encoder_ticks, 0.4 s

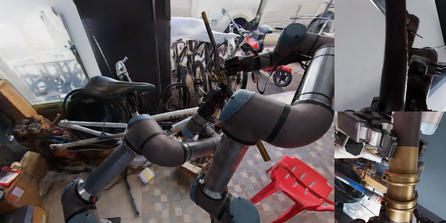R joints 48 -72 62 -18 -35 -92, 553 -321 1411, 17 95 -27, -40 32 86, 36. L joints 27 -32 64 -265 -93 -92, 466 -332 1377, 24 -56 79, 33 -72 -61, 36. Camera -109 -28 1841, 69 -3 -72, -9 -100 -3
2596,1227,2748,1848,1646,997,36,2360,1688,2773,-964,987,1001,36

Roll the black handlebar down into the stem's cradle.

2596,1234,2757,1696,1614,1148,0,2345,1792,2616,-955,1044,946,0
